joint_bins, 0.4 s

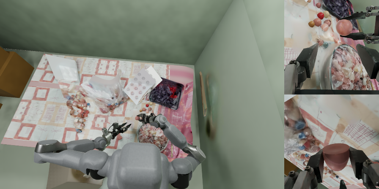R joints -42 56 -13 111 149 10 59, 392 53 157, 23 63 -74, -75 -37 -55, 40. L joints 19 -10 79 -123 -92 -30 2, 320 133 181, 67 -62 -41, -26 -71 66, 60. Camera 64 6 1435, 41 2 -91, 10 -100 2

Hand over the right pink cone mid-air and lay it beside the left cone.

120 137 136 129 123 127 131 0 129 123 126 130 120 121 133 176
